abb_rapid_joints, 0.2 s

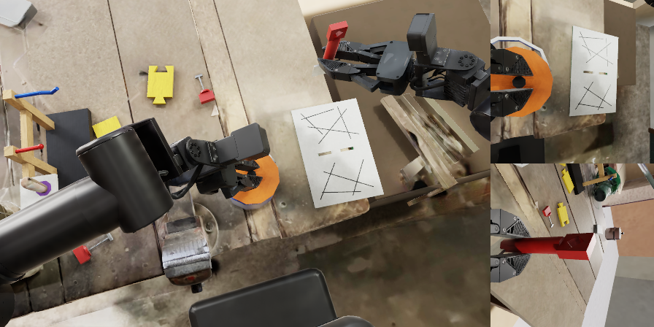R joints -54 -76 65 -100 -67 7 27, 553 -245 160, 58 69 -42, 76 -65 0, 21. L joints -79 37 -79 -118 55 64 -28, 378 -45 99, -1 -52 -86, -100 3 0, 18. Camera 206 16 890, 24 -6 -97, -26 -97 0
T_ROB_R: MoveAbsJ [-53.7,-76.4,65.3,-99.8,-67.1,7.2,27.3], vmax, fine, tool0;
T_ROB_R: g_MoveTo 20.6;
T_ROB_L: MoveAbsJ [-79.1,36.7,-78.7,-118.4,55.2,63.5,-27.7], vmax, fine, tool0;
T_ROB_L: g_MoveTo 18.4;

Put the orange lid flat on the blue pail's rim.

T_ROB_R: g_MoveTo 0.0;
T_ROB_L: MoveAbsJ [-79.0,36.9,-78.8,-118.5,55.0,63.4,-27.7], vmax, fine, tool0;
T_ROB_L: g_MoveTo 40.1;
